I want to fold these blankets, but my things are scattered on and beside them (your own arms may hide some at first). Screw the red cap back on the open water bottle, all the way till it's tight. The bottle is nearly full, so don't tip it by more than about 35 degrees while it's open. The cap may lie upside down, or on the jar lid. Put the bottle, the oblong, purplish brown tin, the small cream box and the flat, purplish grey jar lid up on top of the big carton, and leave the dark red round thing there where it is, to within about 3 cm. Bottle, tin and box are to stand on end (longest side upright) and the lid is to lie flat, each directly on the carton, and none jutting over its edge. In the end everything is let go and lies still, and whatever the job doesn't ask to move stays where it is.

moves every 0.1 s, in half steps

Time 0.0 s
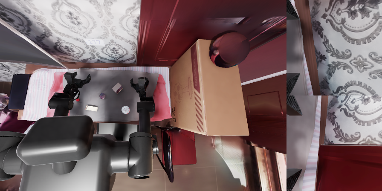C580 R512760332489560579599501513103e521691200 L399756339514556582599498485103e385693205

R498498474503488508500 L491518479491508507495
R497496446508478513500 L482534458480516513495
R506502400512462516500 L464550426465528523487e409478502
R500504371513450524500e594454438 L455558405456536530489e393470513
R510512355513446518500e589454457 L443552395452540533483
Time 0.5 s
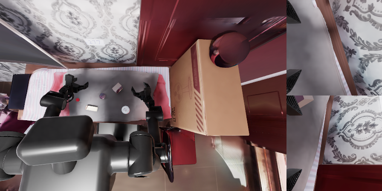C580 R509756313454545577588514545103e534685189 L392768321518579558593505463091e369688207

R506512356514444514500 L447540396452540531488
R499510359514444512500 L443522397450536531483
R501508363515446508500 L441512395450534531488
R498504367517446506500 L447498412457530526486
R497502373517446504500 L451492424461526524490
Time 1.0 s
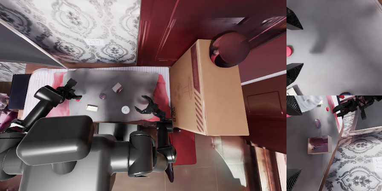C580 R506755276416528547551511585103e543681191 L380775292508599512577502436069e351679218

R499502393516454500500 L462488447472518518491
R500500411516462496500 L471486466482514515494
R497500434512472496500 L484492484491506507500
R499500452508478497500 L494496499
R499500478504488499500 L498498502
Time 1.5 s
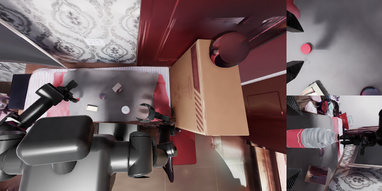C580 R505755257406526524525500597103e543683196 L376773286500600500572500430062e347675224

hold
hold
hold
hold
R469498494 L499524490500502500492
R440498490 L497550480500502502492
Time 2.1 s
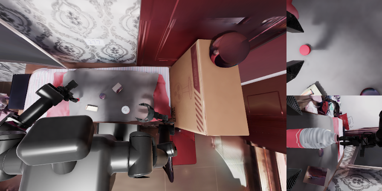C580 R502755257406526524525499597103e543683196 L375776286500600501571501430058e348676224

R418508493498500500490 L499568476498500502484
R412518508498500500490 L504570483496500499487
R416518518500500502484 L503550492498500498490
R424516521500500502488 L500530498498500500495
R450512517500502500489 L502514500500500500460
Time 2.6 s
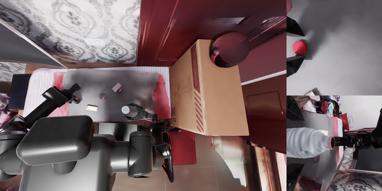C580 R482759259406526524525500597087e537685193 L375788283500600500571500430038e351679223

R471506510500502500493 L502506500500500500460
R489504506500500500460 L502502502500500500467
R494502503500500500460 L502502500500500500472
R498500502500500500460 L502502500500500500472
R500500500500500500460 L502502500500500500472
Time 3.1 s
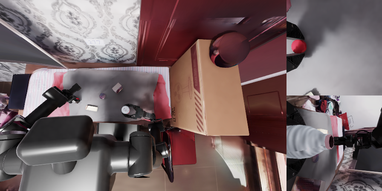C580 R479760260406526524525500597063e535686194 L375788283500600500571500430029e352679223

R500500500500500500460
R500500500500500500460
hold
R496480503 L502474502
R493462507 L505446503502502498490
R467464525502506500490 L532422530506524487490
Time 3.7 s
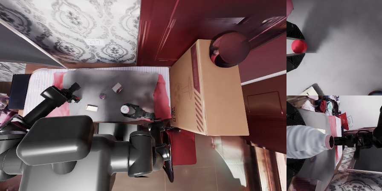C580 R478756261406526524525501597062e536685190 L377783284501600500571500429029e350678223

R443478540502512500490 L557416547509544479490
R426484547502512502490 L578420554511556476490
R426490549502512502490 L587426546511562478490
R426492551502512502490 L600432522508566485490
R427490555503512504490e480510515 L606432508505566491490
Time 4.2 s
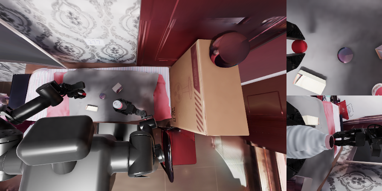C580 R461755273410527535537500593062e528687188 L401764291521598499522494403029e342667234

R436498549503510504490e489512526 L615434488501566496490
R443510538502506502490 L617434482502564498490
R465518523 L621432473502562502490
R482516513 L619430473507560505490
R497514508e515502524 L620424475509560507490
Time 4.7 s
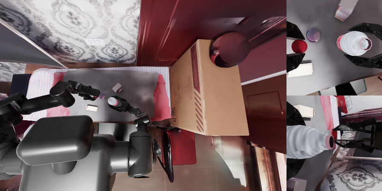C580 R452759279412526540541501591062e525689194 L429748284515598489468495405029e350666250

R497508506e521500521 L616422476511560509490
L616416480516558510490
L614414480518558512490
L599442484517550510490
L580470491517540508490
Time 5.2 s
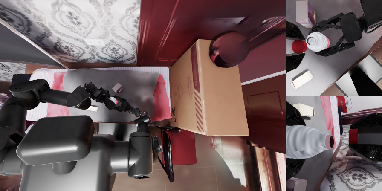C580 R451760280412526540541500591062e527689197 L454732278502600497429500430029e371662270

Re519496505 L541502492509522507490e554476537
Re523496507 L520518497505510503490e527484520
L501514506
L500504500
hold
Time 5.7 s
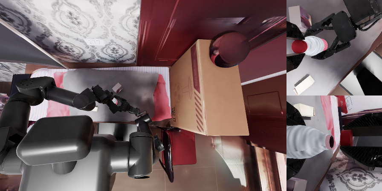C580 R451760280412526539541500591062e529689198 L458734277500600501424500435029e377660274

hold
hold
hold
hold
hold
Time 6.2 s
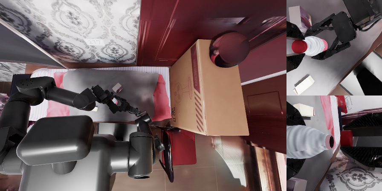C580 R451760280412526539541500591062e529689198 L458734277500600501424500435029e377659274

hold
L499506504
L497514506
L497522506
L496524503
L498520500
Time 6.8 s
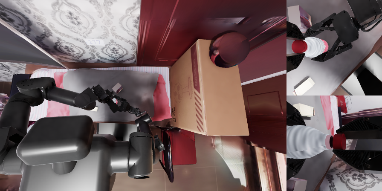C580 R451760280412526540541500591062e529689198 L458737278500600501424501435029e377660274

L498520498
L498522498
L497520496
L500516498
L500512498498526500490
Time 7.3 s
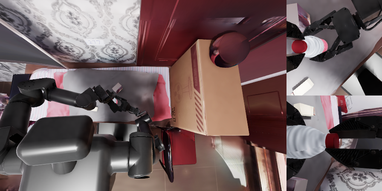C580 R452760280412526540541500591062e529689198 L458740279500600501424500435029e377662273

L498508498498552500490
R498496500 L494502501500562500490
R496496501 L492500501500562500490e492452527
L492500501500562502490e500452526
L492500503500564502490
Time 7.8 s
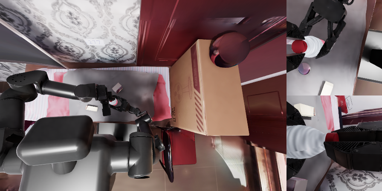C580 R452760280412526539541500591061e530689198 L458740278501600500401501483029e375652278

L494504503500564502490
L496506503500562502490
L496506503500562502490
L496506503500564502490
L496504501502564502490
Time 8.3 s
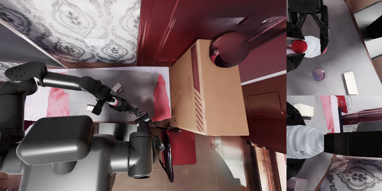C580 R452760280412526539541500591061e529689198 L458740278501600500411501546029e382642284

L494504501502564502490
L494504501500564502490e540486511
L496504501500564502490e541492506
R504502501 L498506500500562502490
R506502501 L498506500500562502490
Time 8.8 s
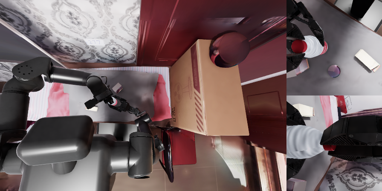C580 R451760280412525539541500591061e529689198 L458741278501600500451501587029e392638287

R504502501 L498506500500564502490
L496506503500564502490e532508498
L496504503502562502490e524510497
L496506499500562502490
L495504497500564502490
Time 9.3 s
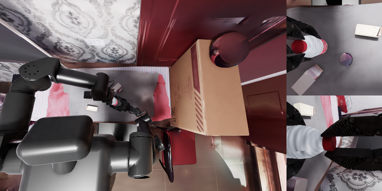C580 R452760280412526540541500591061e529689199 L459741278501600499508501600029e400635287

L494496497502564502490
R497498496 L492494499502564502490
R497498496 L492496499500564502490
L490498501502566502490
L490502501502566502490e506454503
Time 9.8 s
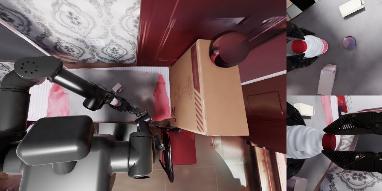C580 R452760280412526540541500591061e530689198 L459741278501600499562500579029e404623289

L490502501503564504490e502464502
L490504499500562502490
L500500500500500500490
L500500500500500500490
L504504497498512498490
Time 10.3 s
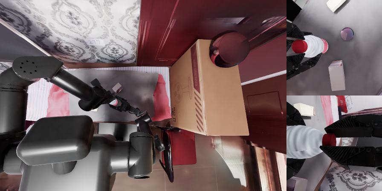C580 R452760280412526540541500591061e530689198 L459741278501600499580500560029e404618289

L500500500500510500490
hold
L500500500500514500490
L500498500500528500490
L500500500500500500490
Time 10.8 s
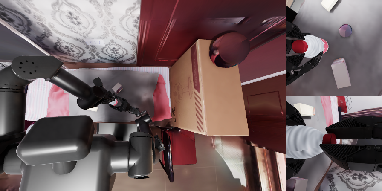C580 R452760280412526540541500591061e530689198 L459741277500600498586500551029e405615289

L500500500500500500490
L502502500500506498490
hold
hold
hold
L502500502500500500522
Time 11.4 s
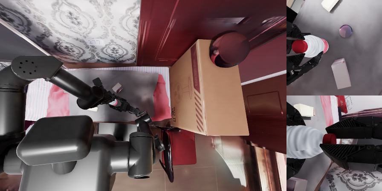C580 R452760280412526539541500591060e529689198 L459741277501600498586501550029e405615289

L502500502500500500522
L502500502500500500520
R502504502 L500500500500500500508
R502504502
R502504500
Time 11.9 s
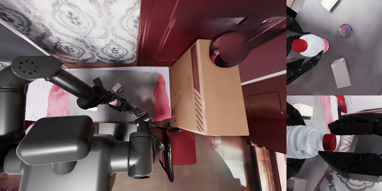C580 R451759280412525540541500591060e529689198 L459741278501600498586500550049e405615289

hold
hold
R511510507500508500490 L500472500
R520522513500516500490 L498444502
R546478528498534498490 L474460532513476492500
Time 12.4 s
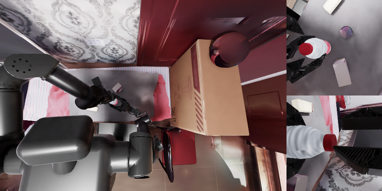C580 R454759283415525547549499587060e529688196 L458736279502600500585499553049e402614288

R572432538495548497490 L446492560526452486500e406554505
R583396531500550500490e547446388 L427530553524440487500e393610499
R576394526500546500490e533446405 L432554534520436483500
R578398526498542498490 L431560526516434486500
R579396529500544500490 L432558521514432484500
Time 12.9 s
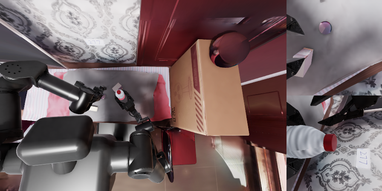C580 R474736294444526578581500559060e535678174 L442742296507595529545471584049e381637285

R583398531500542500490 L436554517512430484500
R583400531500538500490 L435556509508430487500e447620427
R587398532500534500490 L442552502504428485500e466598428
R589400530500534500490 L445542514506426487500
R591400530502530500490 L444542506502426488500
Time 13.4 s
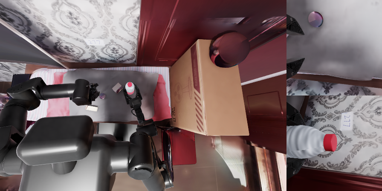C580 R494713302470527591595500531060e534670163 L429750302499591542490458590049e369663269

R591400530502528500490e516480488 L451542493500428486500
R597402531502526498490e526484496 L452536490498428484500e477534451
R595402529501520496490 L456534486496428484500e472510470
R599402529501518496490 L448522501499430490500
R603400528503518495490 L455520494496430488500
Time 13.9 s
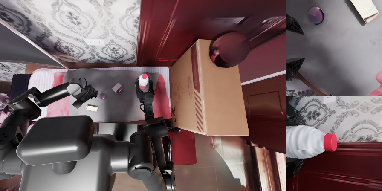C580 R519689310490528596600502510059e538668163 L418757302485592536429465561049e364673255

R607398530503516495490 L458518490496430484500
R609400529503514495490e537512537 L456516488494432485500
R615398529505512495490e549508546 L450512489494432485500
R617402526505510493490 L446510491494430485500
R622406523503510494490 L440506492494430485500
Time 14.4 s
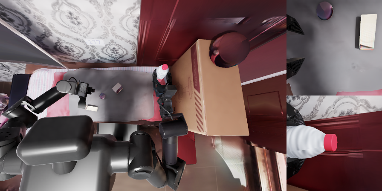C580 R545667316499528596600502500059e546670173 L408759301481596521402480507049e357676245

R624408521503512495490 L436502493494432485500
R627410517503514495490 L427496496494432485500
R629414512503516495490 L421490497492432483500
R632420508503518495490 L409484500492432483500e448472463
R632426506503520495490 L404480503492432483500e447468465
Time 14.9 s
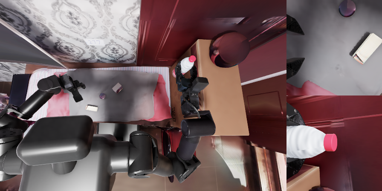C580 R574649319511527596599501489059e559667185 L391756302491599504414494449049e348673235

R635432499501524496490 L390472507494434485500
R634436494502524498490 L382466508492432483500
R636444487502528498490 L386466508492440485500
R637450483502530498490 L396468510494450489500
R634458479500530500490 L422476505495464491500
